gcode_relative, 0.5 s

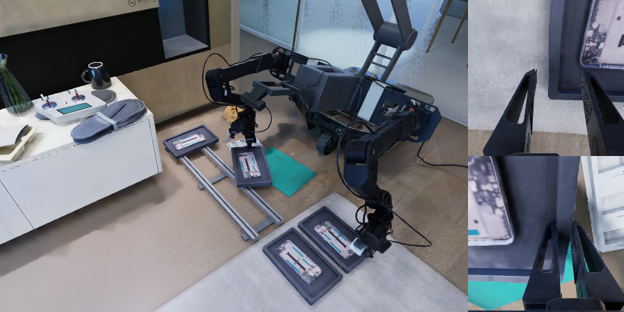R 174 -225 84, 0 -2 -100, -54 -84 1, 11. L 241 467 88, 0 0 -100, -8 -100 0, 33. Camera 964 611 1024, -48 -58 -66, -77 64 0

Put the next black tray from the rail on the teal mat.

T1 G91 G1 X-39.6 Y29.2 Z-6.2 A-0.2 B0.0 C30.8 S0.0
T2 G91 G1 X0.0 Y0.0 Z0.0 A0.0 B0.0 C0.0 S33.8
